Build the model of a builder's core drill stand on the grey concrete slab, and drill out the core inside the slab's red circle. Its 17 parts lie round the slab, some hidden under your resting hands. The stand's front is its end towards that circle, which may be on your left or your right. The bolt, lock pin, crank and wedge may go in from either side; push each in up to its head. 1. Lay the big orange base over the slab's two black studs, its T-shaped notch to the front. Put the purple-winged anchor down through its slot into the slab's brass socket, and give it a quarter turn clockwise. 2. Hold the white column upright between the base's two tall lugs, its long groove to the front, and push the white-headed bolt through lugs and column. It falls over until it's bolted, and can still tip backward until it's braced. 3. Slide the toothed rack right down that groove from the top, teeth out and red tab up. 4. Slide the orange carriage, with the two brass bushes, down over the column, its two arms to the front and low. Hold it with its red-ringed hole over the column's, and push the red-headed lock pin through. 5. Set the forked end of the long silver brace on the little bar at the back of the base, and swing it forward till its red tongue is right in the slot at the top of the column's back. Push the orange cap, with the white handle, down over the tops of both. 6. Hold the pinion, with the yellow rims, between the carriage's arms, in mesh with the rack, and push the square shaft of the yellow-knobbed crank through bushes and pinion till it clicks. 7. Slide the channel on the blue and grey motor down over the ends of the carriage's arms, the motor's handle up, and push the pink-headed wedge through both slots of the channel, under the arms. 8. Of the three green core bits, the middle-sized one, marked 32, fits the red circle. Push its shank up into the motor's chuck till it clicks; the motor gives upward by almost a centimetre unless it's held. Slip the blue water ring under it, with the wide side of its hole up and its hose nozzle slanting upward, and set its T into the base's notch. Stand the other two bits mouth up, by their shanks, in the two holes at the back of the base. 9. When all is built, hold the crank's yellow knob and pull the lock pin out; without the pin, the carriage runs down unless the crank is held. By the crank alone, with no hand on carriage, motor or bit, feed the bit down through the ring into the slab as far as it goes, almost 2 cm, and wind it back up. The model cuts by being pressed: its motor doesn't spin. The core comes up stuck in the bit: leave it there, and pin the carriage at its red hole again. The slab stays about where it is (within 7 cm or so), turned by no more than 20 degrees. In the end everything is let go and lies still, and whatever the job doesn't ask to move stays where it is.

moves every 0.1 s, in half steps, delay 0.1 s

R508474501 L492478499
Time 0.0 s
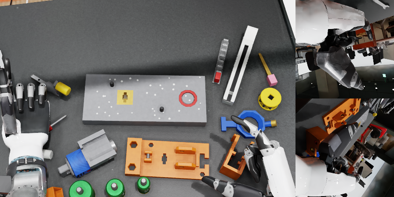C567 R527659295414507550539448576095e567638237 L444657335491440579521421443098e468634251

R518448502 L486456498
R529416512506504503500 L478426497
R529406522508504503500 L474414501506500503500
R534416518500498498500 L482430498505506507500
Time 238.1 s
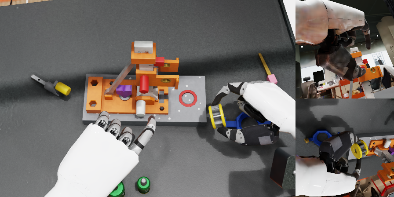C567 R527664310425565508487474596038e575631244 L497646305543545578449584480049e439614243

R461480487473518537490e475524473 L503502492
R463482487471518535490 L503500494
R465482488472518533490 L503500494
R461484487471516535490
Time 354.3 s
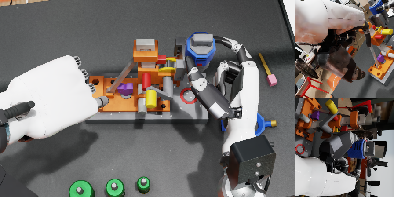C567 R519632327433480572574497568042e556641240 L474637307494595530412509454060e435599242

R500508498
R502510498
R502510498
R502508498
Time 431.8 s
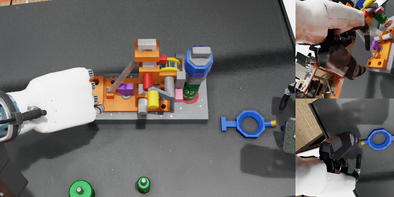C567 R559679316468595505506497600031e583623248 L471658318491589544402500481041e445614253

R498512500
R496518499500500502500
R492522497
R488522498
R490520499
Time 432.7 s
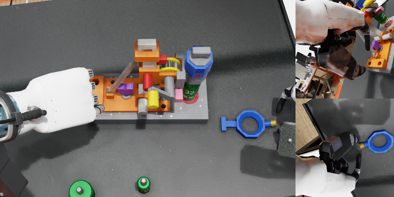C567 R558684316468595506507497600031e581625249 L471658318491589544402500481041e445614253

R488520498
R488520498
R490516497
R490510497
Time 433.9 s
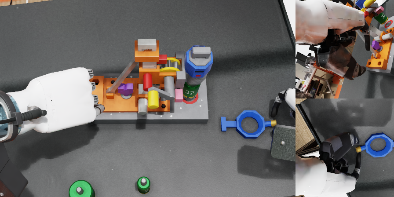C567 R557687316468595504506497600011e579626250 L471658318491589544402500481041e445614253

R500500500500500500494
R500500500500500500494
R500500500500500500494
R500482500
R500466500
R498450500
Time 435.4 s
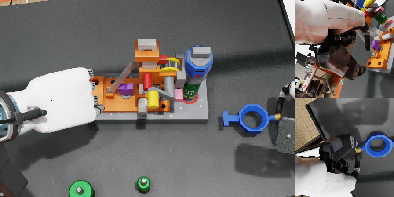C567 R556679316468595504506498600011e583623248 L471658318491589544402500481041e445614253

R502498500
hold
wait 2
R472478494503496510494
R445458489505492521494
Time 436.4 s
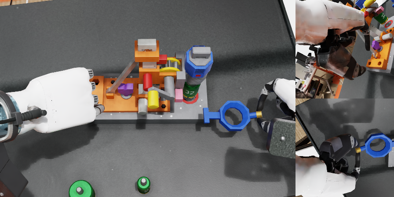C567 R543673315454589506504495600011e581625247 L471658318491589544402500481041e445614253

R457524503
R463528503
R471526502497500496494
R480524501
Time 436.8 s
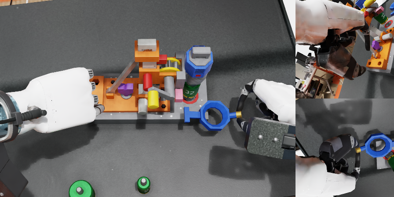C567 R537676316453588505504496600011e578627249 L471658318491589544402500481041e445614253

R486516498
R488514500
R487512504
R485514506498500498494
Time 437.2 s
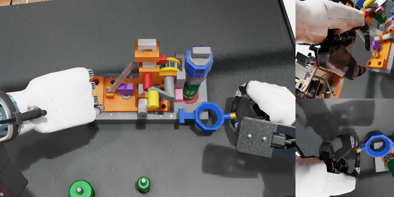C567 R535678316454589505505497600011e576628250 L471658318491589544402500481041e445614253

R485516506
R485516506
R488512502
R492508499
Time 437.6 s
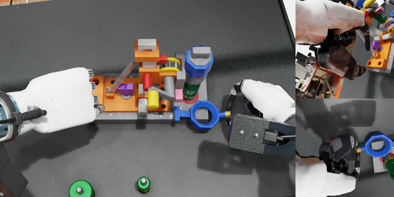C567 R534680318454589504506498600011e575629251 L471658318491589544402500481041e445614253

R492504499
R492502499
R492504499
R492502499
R494502499
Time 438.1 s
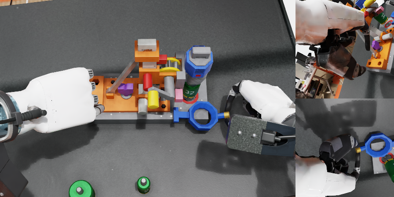C567 R533680317455589504505498600011e574629252 L471658318491589544402500481041e445614253

hold
hold
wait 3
R497500512500502498494
R491500523
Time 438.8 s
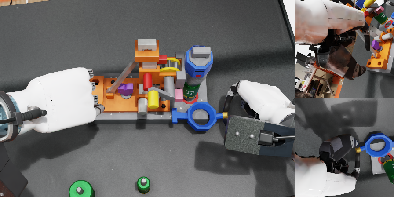C567 R533680318455589504505497600011e573629253 L471658318491589544402500481041e445614253

R488502529
R493504525
R491506523
R491504521500500500494
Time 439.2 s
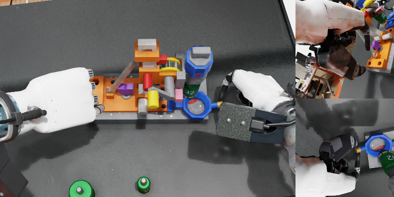C567 R530680324456590505506497600011e571629257 L471658318491589544402500481041e445614253

R492504515
R494504513
R492500513
R493500511
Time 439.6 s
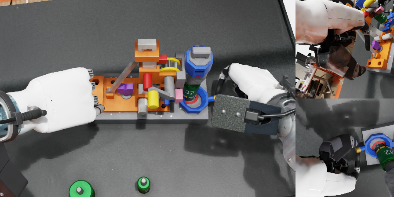C567 R529680326456590506506497600011e568629260 L471658318491589544402500481041e445614253

R493500511500500498494
R492500513
R492500513
R499502508
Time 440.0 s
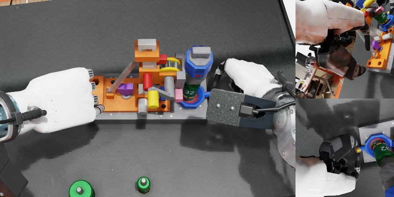C567 R528680329457590506507497600011e567628261 L471658318491589544402500481041e445614253

hold
hold
R496498499
R496498499
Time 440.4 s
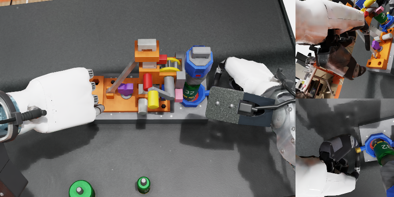C567 R528680329457590506506497600011e566628262 L471658318491589544402500481041e445614253

R496498499
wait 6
R500496500497500496494
R500492500493498491494
R502490500492500487494
R502492500492500487494
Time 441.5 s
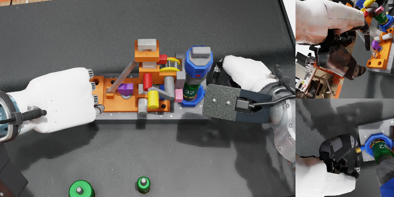C567 R527679329460592503505499600011e566627264 L471658318491589544402500481041e445614253

R502492498492500487494
R502492498491500489494
R502492498491500489494
R502492498492500487494
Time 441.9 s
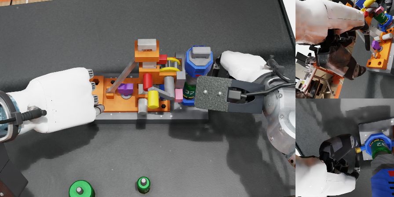C567 R527677329467594498505504600011e564625267 L471658318491589544402500481041e445614253

R502492498492500487494
R504492499492500487494
R504500499493502491494
R504506499497502496494
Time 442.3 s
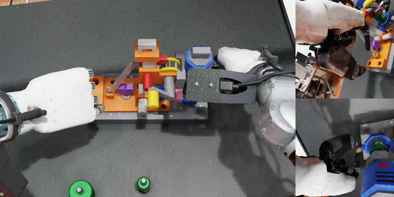C567 R527676329473596494504507600011e563623268 L471658318491589544402500481041e445614253

R504508499
R504508501
R504508501
R504508501
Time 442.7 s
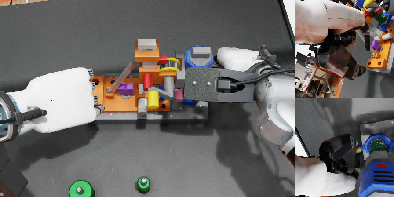C567 R527676329473596494504508600011e563623269 L471658318491589544402500481041e445614253

R502506500
R502506502
R502506502
R502506502
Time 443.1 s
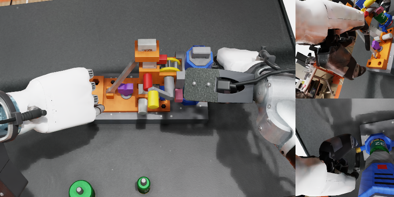C567 R527677329473596494504508600011e563623269 L471658318491589544402500481041e445614253

R502508500502502500494
R502510500504502502494
R502510498506502503494
R502510496505502505494
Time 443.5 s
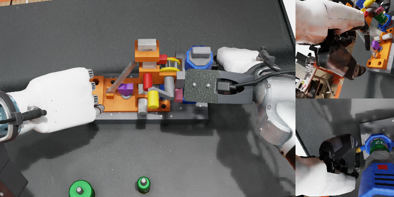C567 R527677330473596497504505600011e563624268 L471658318491589544402500481041e445614253

R503510494505502505494
R503510494503502504494
R503508494503502504494
R503510494503502504494
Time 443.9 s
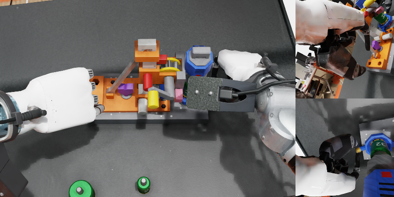C567 R527678330471596501505501600011e564625266 L471658318491589544402500481041e445614253

R505510495505502505494
R505510495
R505512495505500505494
R505514495505502505494
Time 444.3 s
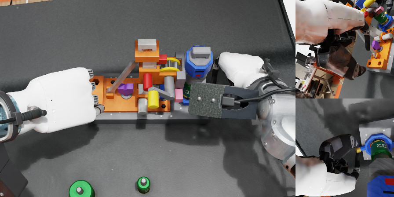C567 R527679330469595504504497600011e565627265 L471658318491589544402500481041e445614253

R502510496
R503508494
R503508494
R503506494
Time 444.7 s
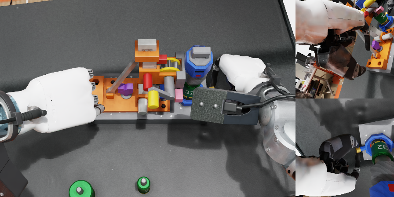C567 R528680329468594507505494600011e565627264 L471658318491589544402500481041e445614253

R503506494
R502506496
R502506496
R504506497
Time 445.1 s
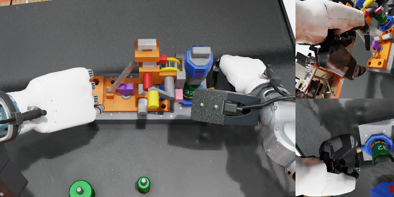C567 R528680329467594507505495600011e565627263 L471658318491589544402500481041e445614253

R502504498
R502504498
R502504498
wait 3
R500494502
R498490502
R498486502497498496494
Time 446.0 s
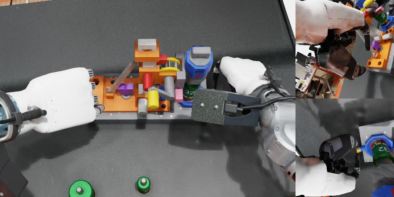C567 R528681329467594505506497600011e565627264 L471658318491589544402500481041e445614253

R498482504493498489494
R499482504490498485494
R501480506490498483494
R501482506490498485494
